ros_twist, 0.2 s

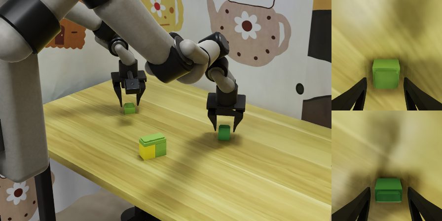R 546 -184 30, 15 10 -98, 50 -87 -1, 47. L 509 139 28, 1 1 -100, -76 65 0, 47. Camera -566 -865 685, 71 57 -42, 63 -78 0

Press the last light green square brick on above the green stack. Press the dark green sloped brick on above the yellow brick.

right_twist: {linear: {x: -0.002, y: 0.000, z: -0.033}, angular: {x: -0.02, y: 0.02, z: 0.03}}
right_gripper: {position: 0.044}
left_twist: {linear: {x: -0.004, y: -0.002, z: -0.036}, angular: {x: -0.01, y: 0.01, z: 0.00}}
left_gripper: {position: 0.044}
